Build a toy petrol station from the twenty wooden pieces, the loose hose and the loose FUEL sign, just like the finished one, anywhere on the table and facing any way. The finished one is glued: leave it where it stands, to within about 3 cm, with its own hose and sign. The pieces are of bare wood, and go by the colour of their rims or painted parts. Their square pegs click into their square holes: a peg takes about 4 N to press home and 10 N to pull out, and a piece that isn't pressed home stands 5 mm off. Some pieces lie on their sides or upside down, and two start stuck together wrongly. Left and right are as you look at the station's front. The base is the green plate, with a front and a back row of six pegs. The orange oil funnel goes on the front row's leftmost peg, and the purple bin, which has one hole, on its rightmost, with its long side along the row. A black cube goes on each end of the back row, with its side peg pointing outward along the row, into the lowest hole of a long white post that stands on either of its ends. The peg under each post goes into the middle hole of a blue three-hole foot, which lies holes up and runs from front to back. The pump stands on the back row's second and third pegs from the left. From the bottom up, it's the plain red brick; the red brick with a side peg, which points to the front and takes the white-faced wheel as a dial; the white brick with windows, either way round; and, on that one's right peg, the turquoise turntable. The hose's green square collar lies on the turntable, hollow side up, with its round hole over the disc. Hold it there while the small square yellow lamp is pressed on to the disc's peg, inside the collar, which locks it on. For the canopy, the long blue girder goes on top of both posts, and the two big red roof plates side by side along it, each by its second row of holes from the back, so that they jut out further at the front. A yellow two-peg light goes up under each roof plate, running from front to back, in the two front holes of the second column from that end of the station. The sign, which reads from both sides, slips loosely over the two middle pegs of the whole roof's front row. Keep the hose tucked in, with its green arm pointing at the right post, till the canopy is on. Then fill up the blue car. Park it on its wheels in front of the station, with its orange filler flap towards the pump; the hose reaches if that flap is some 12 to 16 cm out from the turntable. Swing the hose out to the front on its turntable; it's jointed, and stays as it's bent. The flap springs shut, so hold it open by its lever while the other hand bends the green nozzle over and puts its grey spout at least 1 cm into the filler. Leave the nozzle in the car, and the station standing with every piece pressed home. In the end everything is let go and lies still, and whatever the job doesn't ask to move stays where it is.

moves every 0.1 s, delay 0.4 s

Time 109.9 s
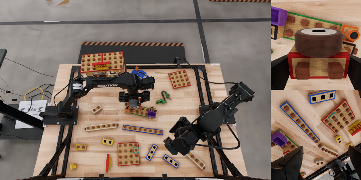C565 R537703285450587501445470422059 L501737341509599492401509506063

hold
hold
hold
hold
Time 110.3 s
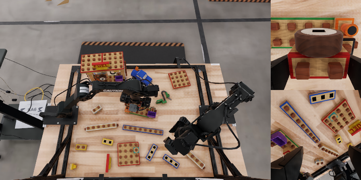C565 R537703285450587501445470422059 L500742340499600501403499523063

L500504500
L501507500
L500508500
L500507500
L500506500
L500506500
L499507500
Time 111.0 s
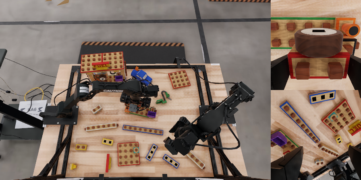C565 R537703285450587501445470422059 L500744340500600501403499523063

L499508500
L499507500
L499506500499500501490
L499506500
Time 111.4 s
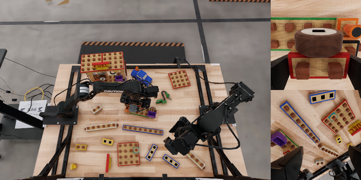C565 R537703285450587501445470422059 L500746340500600501403499523063

L498508500
L498508500500500502490
L498507500
L499505499
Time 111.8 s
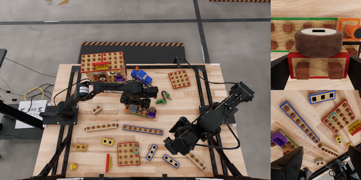C565 R537703285450587501445470422059 L500747340500600501403500523063

L497507499500500502490
L497507500
L498506500
L498506500
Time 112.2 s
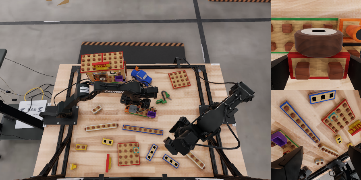C565 R537703285450587501445470422059 L500748340500600500403500523063

L500500500500500501490
L502494500500500499490
L502497500
hold
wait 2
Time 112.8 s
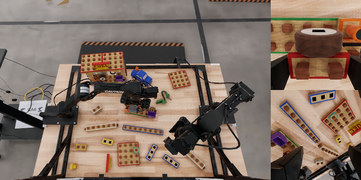C565 R537703285450587501445470422059 L500748340499600500403499523063

L497500506500496500490
L494500510500492500490
L492500513500490500490
L492499514500490500490
L495499509500494500490
L499499504
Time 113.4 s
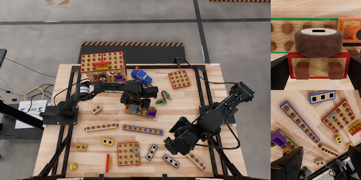C565 R537703285450587501445470422059 L500748341500600500402499521063

hold
L501499500500500499514
L500499500500500499507
L500500500500500500505
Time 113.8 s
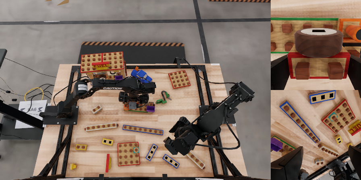C565 R537703285450587501445470422059 L497748346499600500400499509063

hold
hold
hold
hold
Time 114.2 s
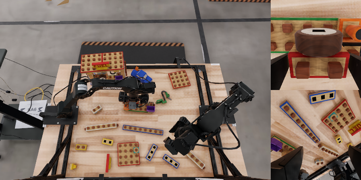C565 R537703285450587501445470422059 L497748346500600500400500509071

L499487500
L499472500
L500457500
L500450499
L499469499
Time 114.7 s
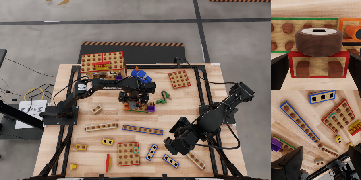C565 R537703285450587501445470422059 L498747346500600501400500509071

L499490500
hold
hold
hold
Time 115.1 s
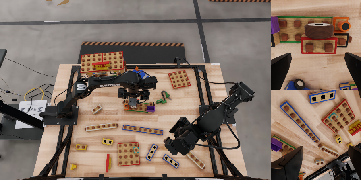C565 R537703285450587501445470422059 L497730346499600500400499509071

hold
L499500500
L496500500500498500500
L491499499500496500500
L487499499500494500500
L483499498500492500500
L478501498500490500500
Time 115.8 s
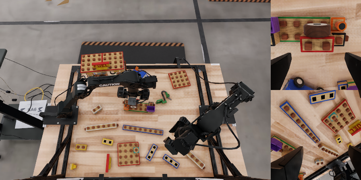C565 R537703285450587501445470422059 L497731346499600500400499509071

L473502497500488500500
L469504496499487500500
L465506496499487500500
L462508495500486499500
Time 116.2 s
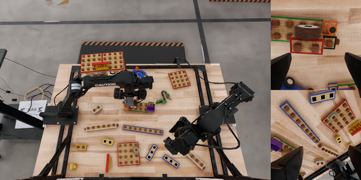C565 R537703285450587501445470422059 L491731345499600500400499500071

L459511494500486500500
L458513494500485500500
L457515494499485500500
L456518494500486500500
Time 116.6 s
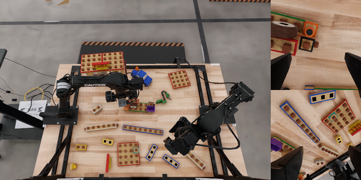C565 R537703285450587501445470422059 L478732344499600500402499483071

L457519494500486500500
L459519494500487500500
L462519494500488499500
L466518495500489499500
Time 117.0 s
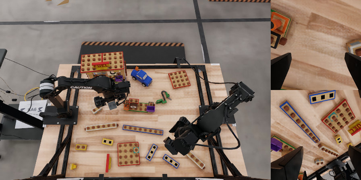C565 R537703285450587501445470422059 L459738341499600500408499461071

L470517495500490500500
L476514496500492500500
L482511497500495500500
L489506498500497500500
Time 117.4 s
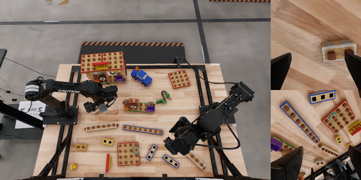C565 R537703285450587501445470422059 L443746338499600500416499446071

L496502500
hold
hold
hold
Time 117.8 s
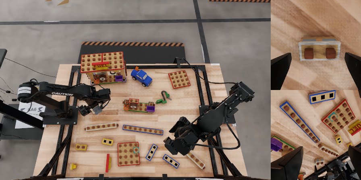C565 R537703285450587501445470422059 L435750337499600500420499440071

hold
L501504500500500499509
L501508500500500499509
L500512500500500500506
L499514500
L499516500
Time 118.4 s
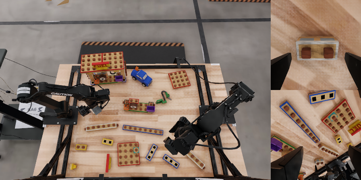C565 R537703285450587501445470422059 L435750337499600500421499439072

L500516500
L500515500
L500510500
L500505500500500500471
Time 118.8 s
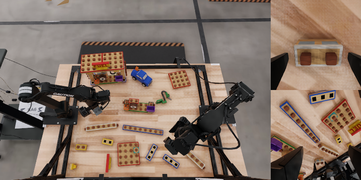C565 R537703285450587501445470422059 L435755337500600500421500439079

L500501500500500500471
L500501500500500500481
L500501500500500500487
L499500500500500501487
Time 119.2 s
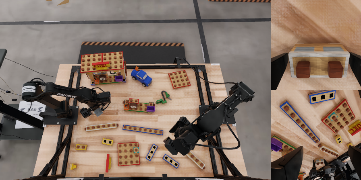C565 R537703285450587501445470422059 L436760337500600500421500439069

L500500500500500500487
L500483500
L499465499
L520458502500508500490
L539462505500516501490
L551463507500520499490
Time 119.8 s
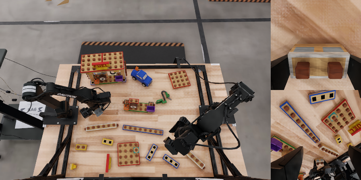C565 R537703285450587501445470422059 L436758337501600500421501439063

L549464507500520500490
L549464507501520500490
L550464507501520499490
L549464507500520500490
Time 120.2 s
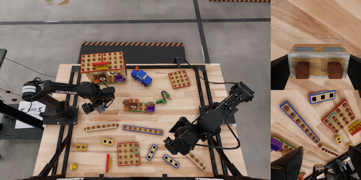C565 R537703285450587501445470422059 L448743339500600500411500454063

L549463507500520500490
L529478504500512500490
L510492501500504500490
hold
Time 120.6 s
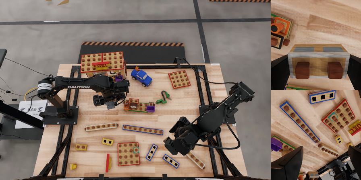C565 R537703285450587501445470422059 L468729342500600500402500479063

hold
hold
hold
L507501501500502499490
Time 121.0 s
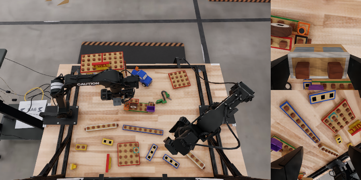C565 R537703285450587501445470422059 L475723343499600500400499490063

L524507503500506499490
L542515506500510499490
L551521507500513499490
L547523506500513499490
L531518504500509500490
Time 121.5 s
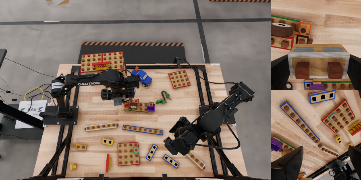C565 R537703285450587501445470422059 L478724343500600500400500491063

L513508502500504500490
L503501500
hold
hold
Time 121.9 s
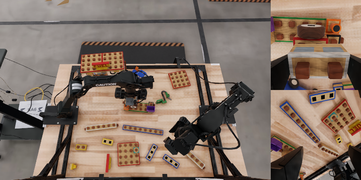C565 R537703285450587501445470422059 L495732346501600500400501508063

hold
L500503500
L500508501
L501508500
L500506500
L500505500
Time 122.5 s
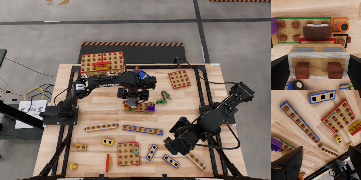C565 R537703285450587501445470422059 L497734346500600500401500510063

L500506500
L500506500
L499508500
L500507500500499501490
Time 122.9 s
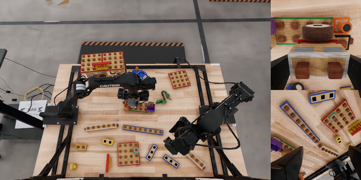C565 R537703285450587501445470422059 L497737346501600500401501510063

L499505500
L499506499
L498508499500500502490
L498508500
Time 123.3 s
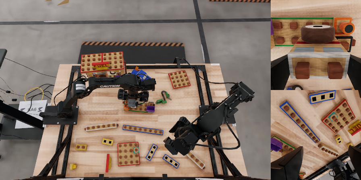C565 R537703285450587501445470422059 L497739346501600500401501510063

L499507500
L498506500
L497507499499500503490
L498507499
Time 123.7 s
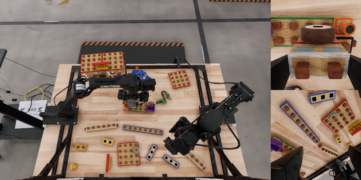C565 R537703285450587501445470422059 L497740346500600500400500509063

L499506500
L498506500
L500500499500500500490
L501495500500500498490
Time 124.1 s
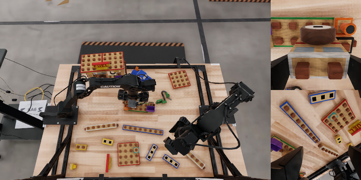C565 R537703285450587501445470422059 L497740346500600500400500509063

L501497500
hold
hold
hold
L500500500500500500514
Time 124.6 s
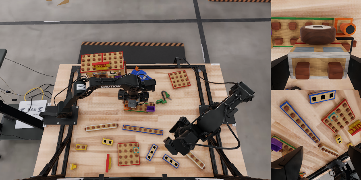C565 R537703285450587501445470422059 L497740346500600500400500509063

L500500500500500500508
L500500500500500500505
hold
hold
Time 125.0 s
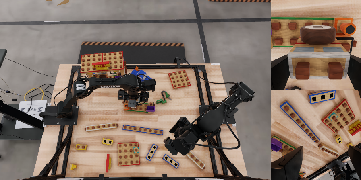C565 R537703285450587501445470422059 L497740346500600500400500509065

hold
hold
L500486500
L499473500
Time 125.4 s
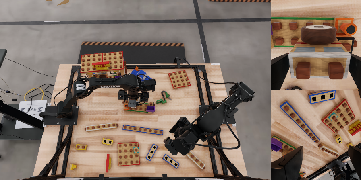C565 R537703285450587501445470422059 L497740346501600500400501509071

L493471492501504499500
L487479485502507498500
L490491489502505499500
L496497496
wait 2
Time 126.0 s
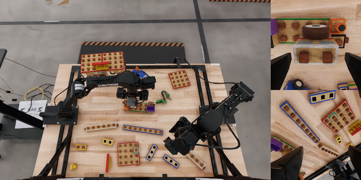C565 R537703285450587501445470422059 L496731344501600500401501512071

hold
hold
hold
L502502495501503499500
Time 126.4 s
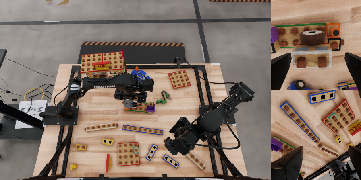C565 R537703285450587501445470422059 L494730342502600501401502515071

L507506483503511497500
L512513465506521495500
L515518446509529493500
L514521432511535491500
L509522421512540490500
L501521414512542489500
L491520412512542488500
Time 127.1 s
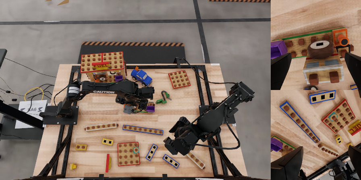C565 R537703285450587501445470422059 L498734329510599507408506540071

L482518416512540487500
L477515425511535487500
L475512438509529489500
L477508454506522492500
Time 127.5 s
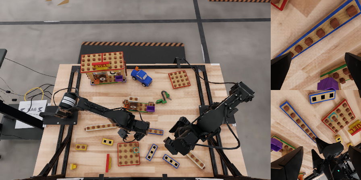C565 R537703285450587501445470422059 L498743295530595511446507584071

L485504474504514495500
L494502490501505498500
hold
hold
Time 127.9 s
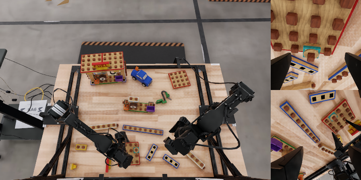C565 R537703285450587501445470422059 L490748271547588506484502599071

hold
hold
L502504501500500500491
L503507500500501500491
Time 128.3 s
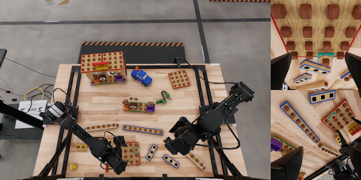C565 R537703285450587501445470422059 L488748267550586504492500600071

L504507500500501500494
L504507501
L504507501
L504506500
L503505500
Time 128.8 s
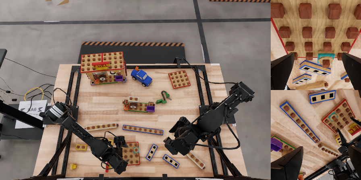C565 R537703285450587501445470422059 L489750267551586504492500600062

L502504500
L503504500
L503504500
L502504500
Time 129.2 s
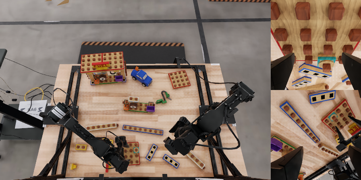C565 R537703285450587501445470422059 L490752267550586504492500600062

L502503500
L502504501
L502503500
L501504500
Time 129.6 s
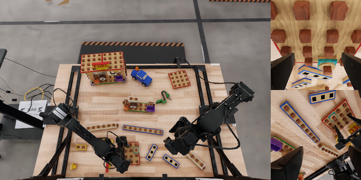C565 R537703285450587501445470422059 L491754267550586504492500600062

L502503499
L502503500
L502503500
L502503500
